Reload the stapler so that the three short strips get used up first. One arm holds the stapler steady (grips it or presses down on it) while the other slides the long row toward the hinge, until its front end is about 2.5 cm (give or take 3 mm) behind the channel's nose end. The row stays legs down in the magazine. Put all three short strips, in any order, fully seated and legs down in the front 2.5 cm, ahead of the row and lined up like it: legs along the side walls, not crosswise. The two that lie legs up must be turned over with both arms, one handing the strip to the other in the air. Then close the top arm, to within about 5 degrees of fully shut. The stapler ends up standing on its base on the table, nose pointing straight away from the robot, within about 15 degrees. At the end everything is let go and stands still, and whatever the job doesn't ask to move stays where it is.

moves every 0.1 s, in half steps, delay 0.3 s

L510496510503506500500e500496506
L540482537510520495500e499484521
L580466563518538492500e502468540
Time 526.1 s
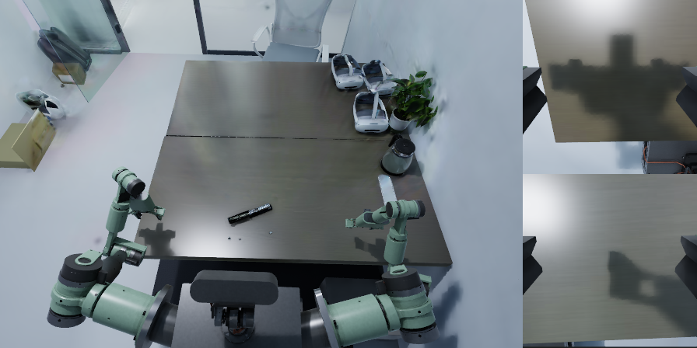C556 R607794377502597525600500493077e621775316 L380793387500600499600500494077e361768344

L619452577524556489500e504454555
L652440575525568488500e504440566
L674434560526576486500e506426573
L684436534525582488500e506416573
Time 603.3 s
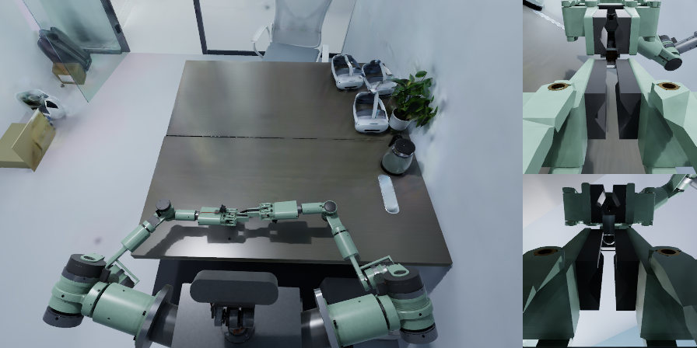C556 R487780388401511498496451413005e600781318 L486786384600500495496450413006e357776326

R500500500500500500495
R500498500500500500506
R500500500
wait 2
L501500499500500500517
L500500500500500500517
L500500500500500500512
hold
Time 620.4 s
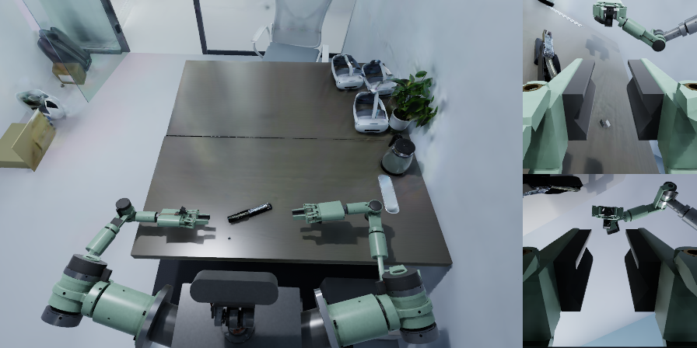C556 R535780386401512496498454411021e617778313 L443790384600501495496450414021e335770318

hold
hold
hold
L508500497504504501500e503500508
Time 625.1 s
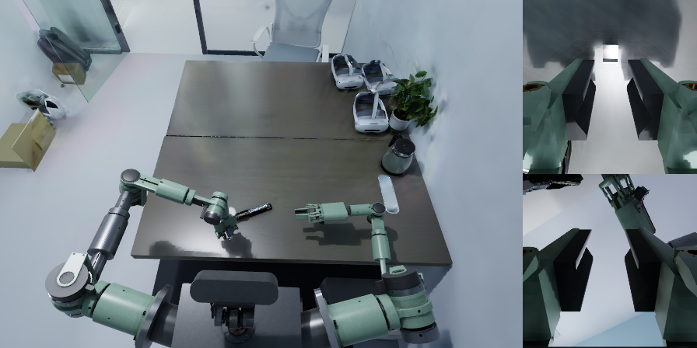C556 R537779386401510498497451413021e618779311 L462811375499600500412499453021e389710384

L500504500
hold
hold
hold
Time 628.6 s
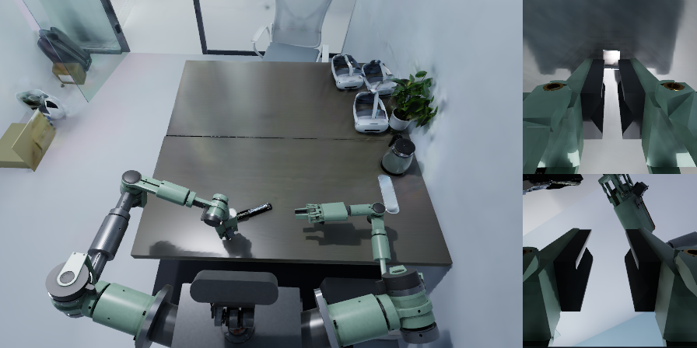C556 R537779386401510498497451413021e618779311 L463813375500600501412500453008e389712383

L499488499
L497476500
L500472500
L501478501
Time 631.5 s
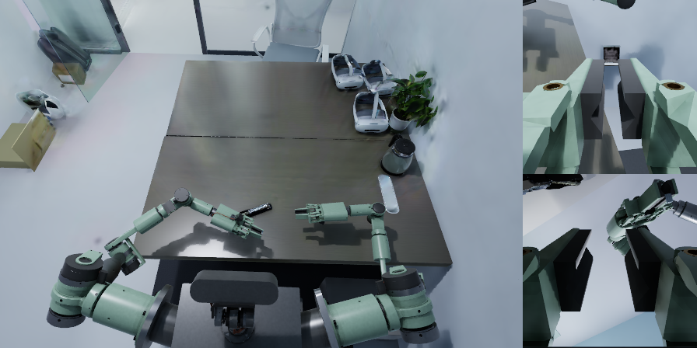C556 R537779386401510498497451413021e618779311 L497781369595512471477466409008e362769341

L463518534487482493500e490514464
L486508512494494497500e497504486
L497502503
hold
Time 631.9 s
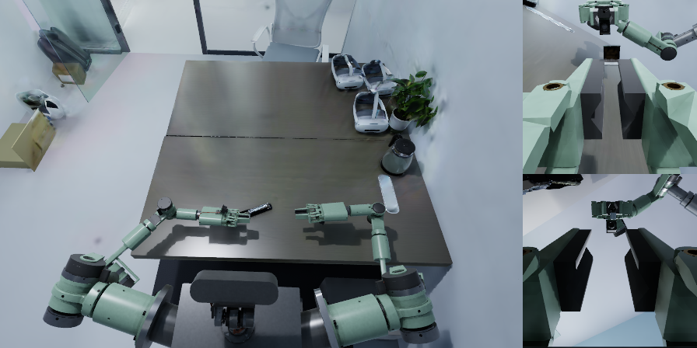C556 R537779386401510498497451413021e618779311 L487786383600501494495452413009e357776328

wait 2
R472502504e489502506
R400506514e464506516
R327508519e436510525
R289500510e421510533
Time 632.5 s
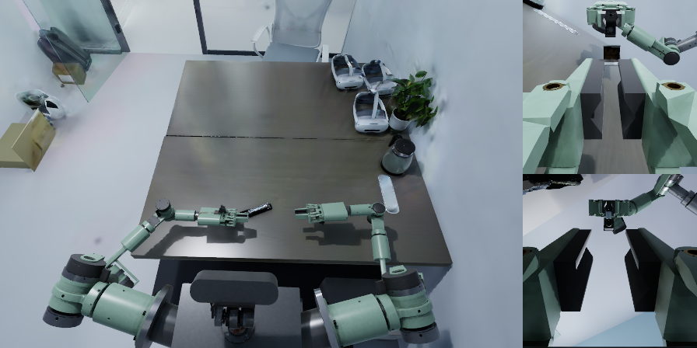C556 R537780386401510498496451413021e617779311 L486786384600500495496450413009e356776326

R303492495e428506528
R374490489e453502519
R450494495e479500508
R492500500
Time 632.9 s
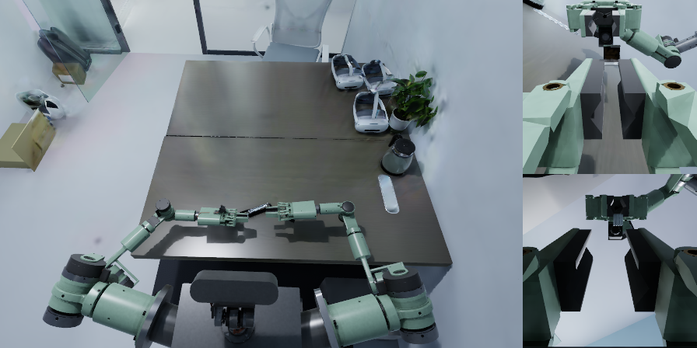C556 R501781389401510499496450413021e607781315 L486786384600500495496450413009e356776326

hold
hold
hold
R497500500
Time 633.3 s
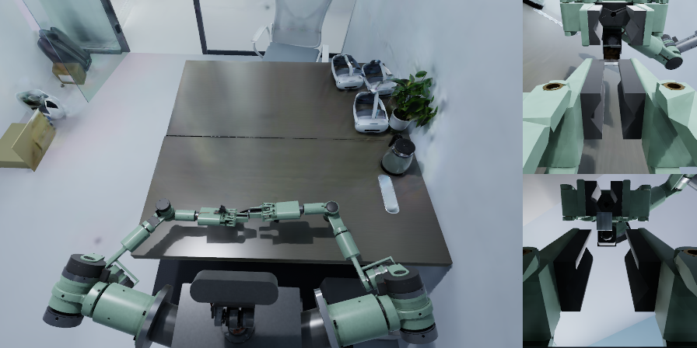C556 R489779388401510498497451413021e601781318 L486786384600500495496450413009e356776326

R496502502
R496502502
R496502502
R497504500
R496502502
R496502502
hold
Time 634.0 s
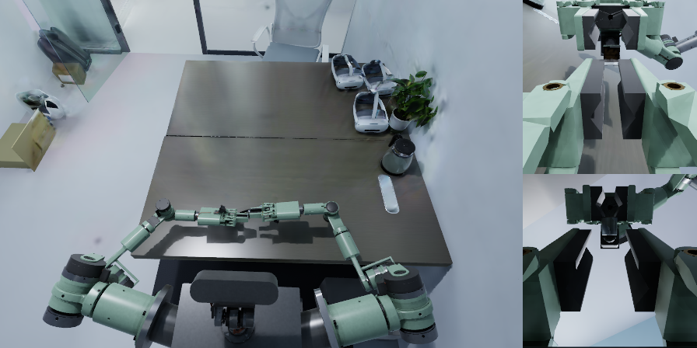C556 R489780388401510498496451413021e601781318 L486786384600500495496450413009e356776326

hold
hold
hold
hold
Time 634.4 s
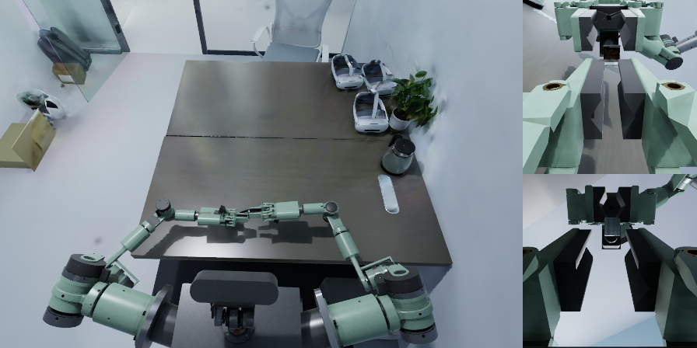C556 R489781388401510498496451413021e600781318 L486786384600500495496450413009e356776326

R496496499
R494494495
R498496496
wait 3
R497500500
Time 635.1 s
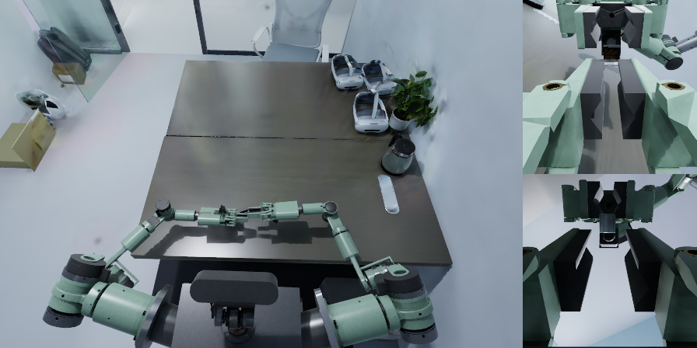C556 R488780388401510498496451413021e600781318 L486786384600500495496450413009e356776326

R496502502
R496502502
R494502500
R494502500
R496502502
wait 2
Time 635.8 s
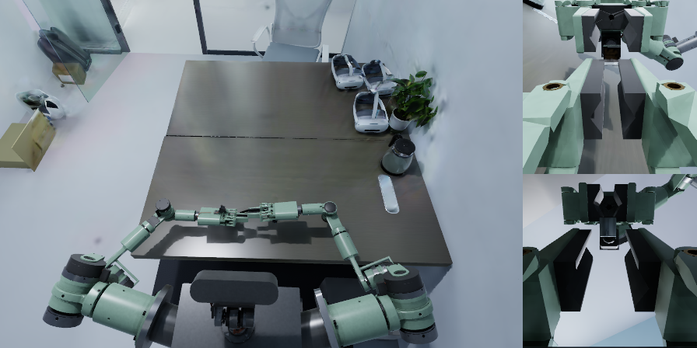C556 R487780388401510498496451413021e599781318 L486786384600500495496450413009e356776326

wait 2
R500500500500500500495
R500500500500500500495
R500500500500500500493
R500500500500500500494
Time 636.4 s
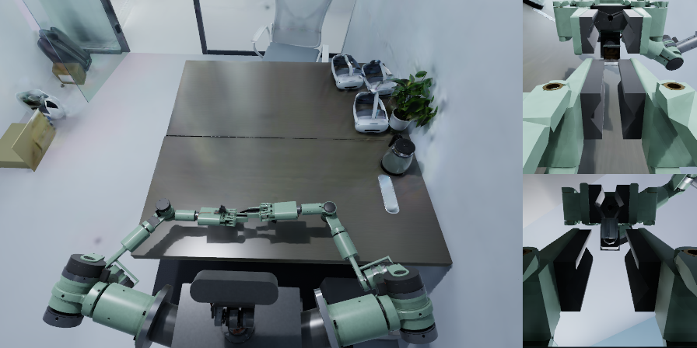C556 R487780388401510498496451413021e599781318 L486786384600500495496450413009e356776326

R500500500500500500494
R500500500500500500495
R500500500500500500495
R500500500500500500495
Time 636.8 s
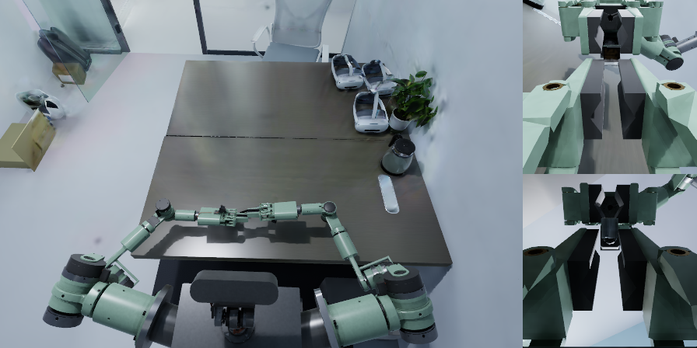C556 R487780388401510498496451413010e599781318 L486786384600500495496450413009e356776326

R500500500500500500495
R500500500500500500506
hold
hold
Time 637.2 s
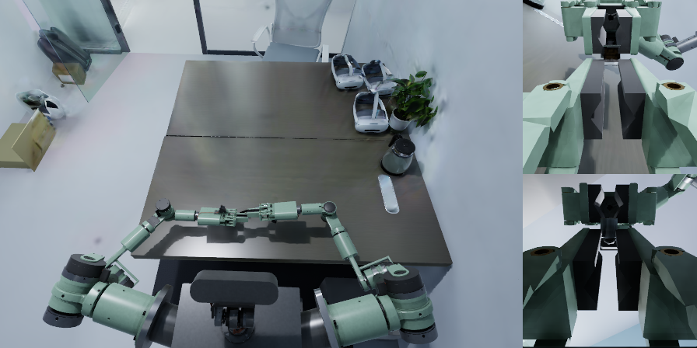C556 R487780388401510498496451413008e599781318 L486786384600500495496450413009e356776326

hold
L500500500500500500538
L500500500500500500538
L500500500500500500528
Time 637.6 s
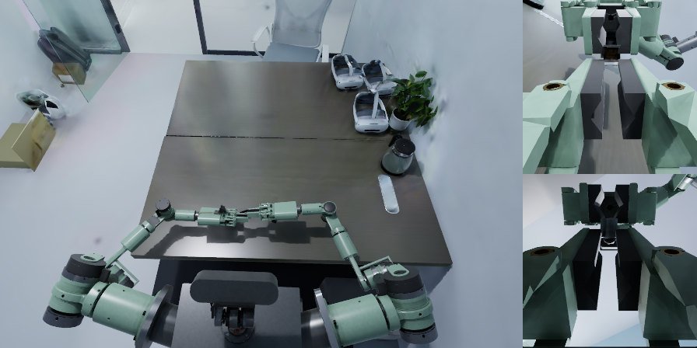C556 R487780388401510498496451413008e599781318 L486786384600500495496450413009e356776326

L500500500500500500509
hold
hold
hold
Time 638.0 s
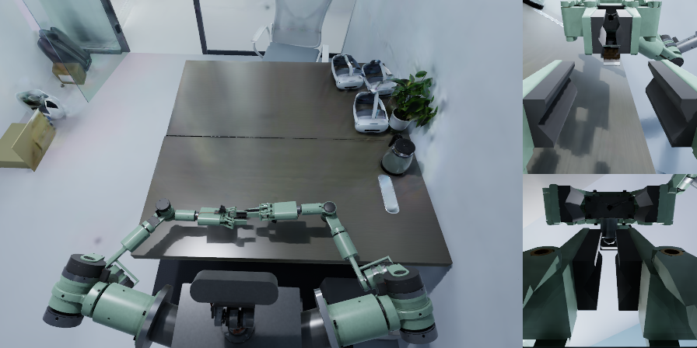C556 R487780388401510498496451413008e599781318 L486786384600500495496450413046e355776326

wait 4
L476506502e487498496
L412520506499500501500e453490483
L347528503e418480471
L315520500e404472463
L326506494e414470464
L387498493e445478477
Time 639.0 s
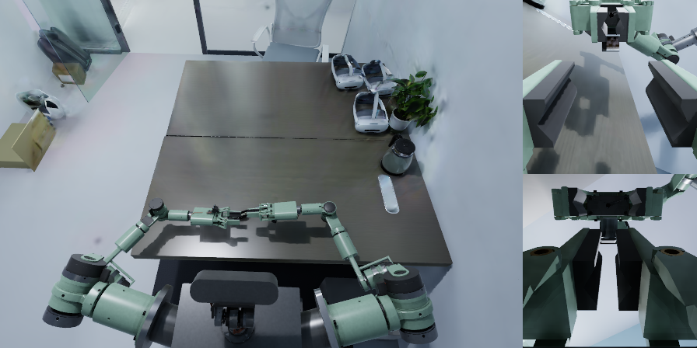C556 R487780388401510498496451413008e599781318 L473788384600500495495450413046e350775324

L456500497e478490491
L493500499
hold
hold
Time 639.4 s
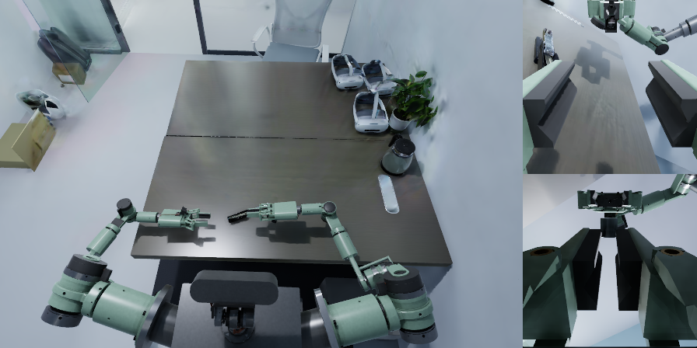C556 R487780388401510498496451413008e599781318 L443790383600501495496449414046e335770318

hold
R499502499504498498500e499498504
R496506499511494494500e495494514
R493512496521488489500e491490524
R488518495532482486500e487486534
R488522495540478483500e482480543
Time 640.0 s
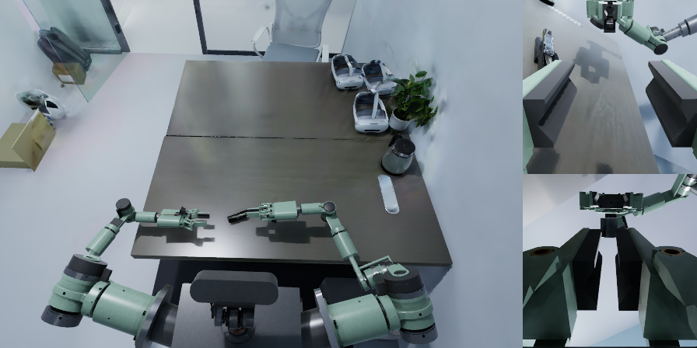C556 R486781388401512498497453412008e599780319 L443790383600501495496449414046e335770317

R491528498547474478500e478476550
R497532500553468475500e474468558
R504532504556462475500e470462565
R515532511556458472500e469456566
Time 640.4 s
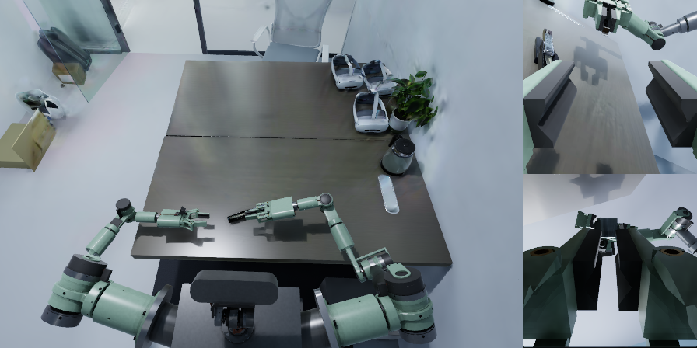C556 R484787387405528487508482402009e595776328 L443790383600501495496449414046e335770317

R525528517554454471500e467450568
R536522523553452472500e466446566
R546516527548450471500e467444562
R554506530544450470500e466440561
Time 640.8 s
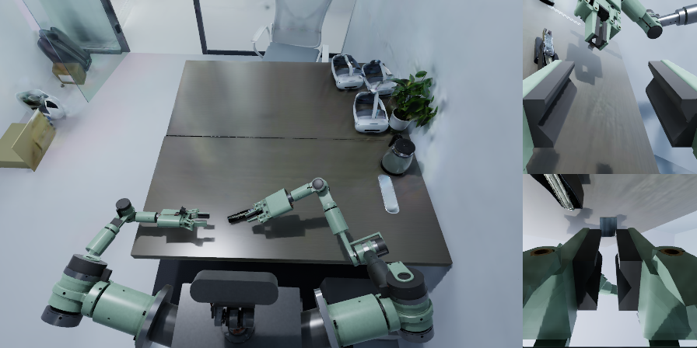C556 R486793387417551477535515408008e589769340 L443790383600501495496449414046e335770317

R559496533539452473500e467440554
R562486533533452473500e468438549
R563478532527456473500e471438546
R562470530520460475500e473440541
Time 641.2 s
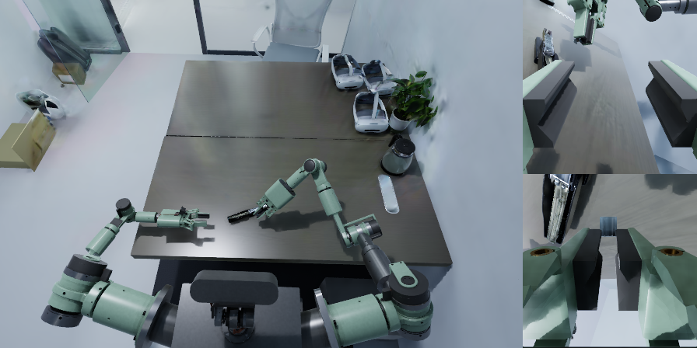C556 R497797393441576472571532437008e582757353 L443790383600501495496449414046e335770317

R558466526516464477500e474446534
R549466521512470481500e480454525
R539470514508478486500e485464519
R529476510507484490500e491474513
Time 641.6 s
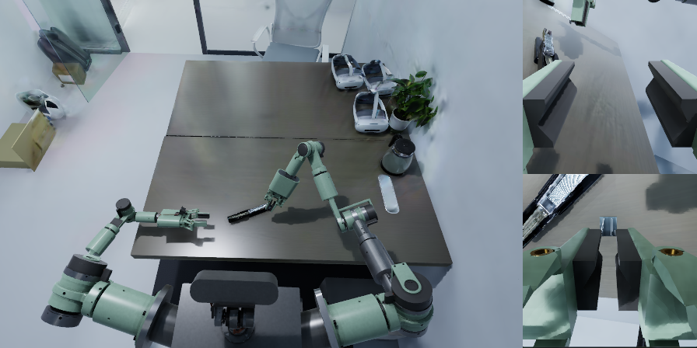C556 R512791400469591472593524474008e576744362 L443790383600501495496449414046e335770317

R516486506503490494500e493484507
R506494503e497492503
hold
hold
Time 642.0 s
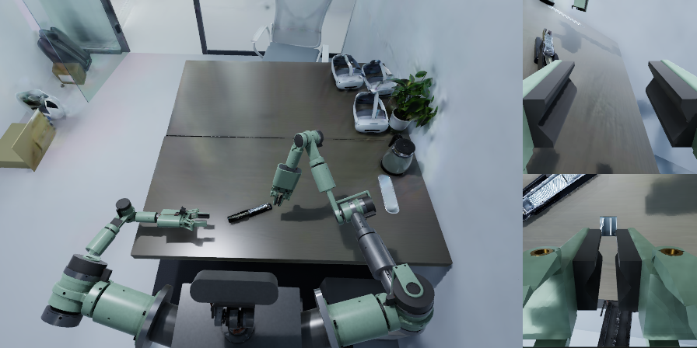C556 R518787402479594473597518486008e573738365 L443790383600501495496449414046e335770317

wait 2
R499512501506494497500e494508495
R492540509522478491500e479526481
R479564516538462486500e462546465
R470566521545452481500e450554451
